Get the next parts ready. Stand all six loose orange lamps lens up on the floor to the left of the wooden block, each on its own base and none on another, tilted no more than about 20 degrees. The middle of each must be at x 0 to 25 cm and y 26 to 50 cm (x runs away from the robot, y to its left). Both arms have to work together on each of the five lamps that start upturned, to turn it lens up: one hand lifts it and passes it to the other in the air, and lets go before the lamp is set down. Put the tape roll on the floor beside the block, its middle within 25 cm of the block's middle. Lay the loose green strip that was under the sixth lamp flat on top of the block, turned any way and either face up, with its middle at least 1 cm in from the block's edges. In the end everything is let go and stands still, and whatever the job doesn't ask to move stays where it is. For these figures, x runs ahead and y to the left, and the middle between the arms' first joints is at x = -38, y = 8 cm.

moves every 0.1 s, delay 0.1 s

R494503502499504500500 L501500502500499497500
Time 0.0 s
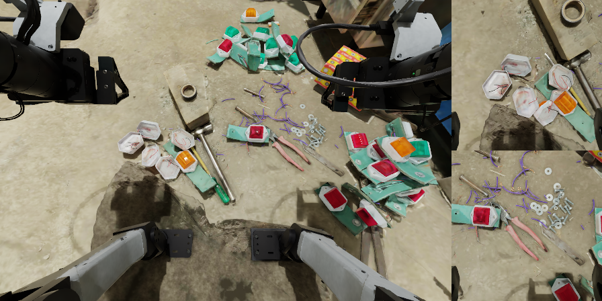C569 R556564301500589545600502498098 L440565305501588547600499501098

R488507505498507499500 L502499503501497494500
R475512506497504500500 L501499505501496493500
R467514507497501500500 L499498506501495492500
R471512506497501500500 L498498505501495492500
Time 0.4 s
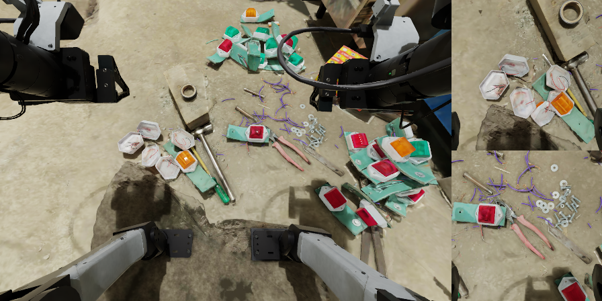C569 R550567301500590543600501498098 L440565305502589546600496502098

R470513505497499500500 L498496506501495492495
R469514504496497500500 L498494506502495493495
R463517503495495500500 L498493506502495493500
R472513503496496500500 L499494504502496494500
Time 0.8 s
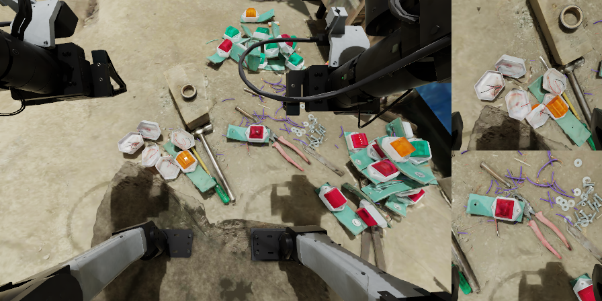C569 R538571302497592539600502504098 L438566307505589546599490507094

R472514503496498500500 L498494504502495493500
R471515503496500500500 L497494505502495493500
R463518503496499499500 L496494506502494492500
R472514503497500499500 L498495505502496494500
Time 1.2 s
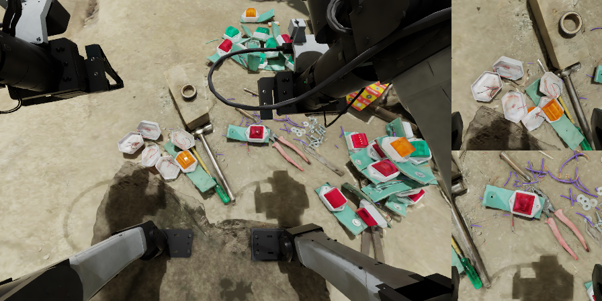C569 R529575303495594534600502510098 L437566308507588547598486511094

R473514504498503499500 L498495505502496493500
R472514505499505499500 L498494505502495493500
R464517505498504499500 L496494507502494492500
R472514504498504500500 L497494506502495493500
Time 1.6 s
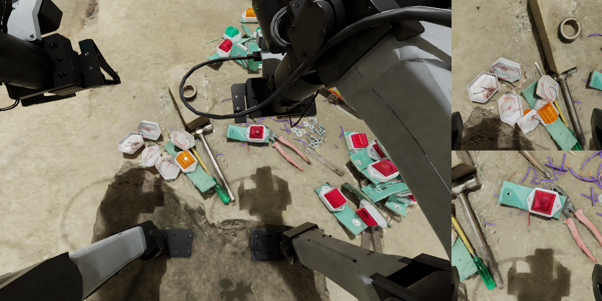C569 R516580303494595530599502513098 L436566309510588547597481516094

R473514504498504500500 L497494505502495493495
R472513502499504500500 L497493505502495493495
R464516501499502499500 L496493506502494492500
R469514501 L497494505501495493500
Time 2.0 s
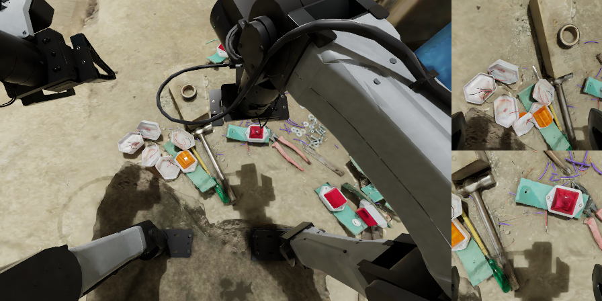C569 R506585303494596527599503513098 L434565311512587548595476520090

R471514502499502499500 L497495505501495493500
R470513502499502499500 L497495505501495493500
R463515501499500499500 L496495505501495492500
R469510502 L498495504501496493500
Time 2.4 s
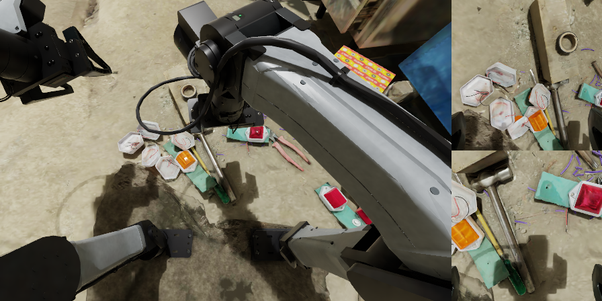C569 R496591302495597523599502514098 L432565312514586549592471525090

R469509502500500500500 L498495503501496493500
R468509501 L498495503501495492500
R460512500500500500500 L496495504501494492500
R469511499 L498495503501495493500
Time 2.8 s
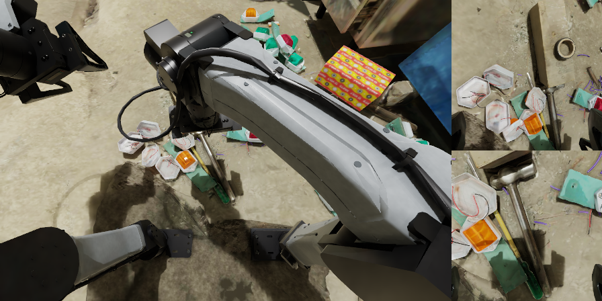C569 R485596301495598521599502517098 L431565314516585550590467529090

R470512500500500499500 L498496503501496493494
R469512499500500499500 L498495504501496493494
R461515498500499499500 L496495505501495492500
R469512498 L497495504501496493500
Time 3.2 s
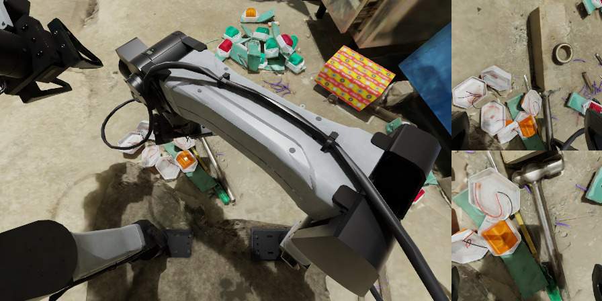C569 R477600300495598519598501519098 L429565315517585551587463532084

R471514497500499499500 L498496503501496493500
R470513497500499499500 L498495502501496493500
R463516496 L497495503501495493500
R471514496500499499500 L498495503501496494500
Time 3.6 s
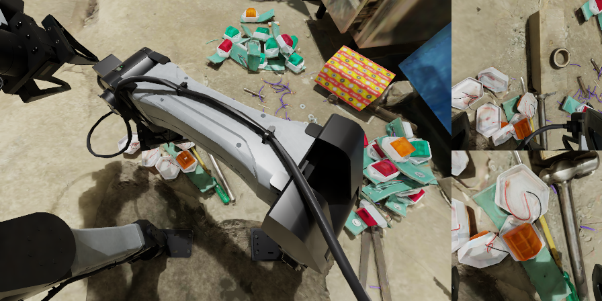C569 R466606299495598517598501522098 L428565316519584551584459536084

R473516495500499498500 L498496502500496494500
R473515496500499498500 L498496502500496494500
R470516496500499499500 L497496502500496494500
R478514494 L498497501500497495500
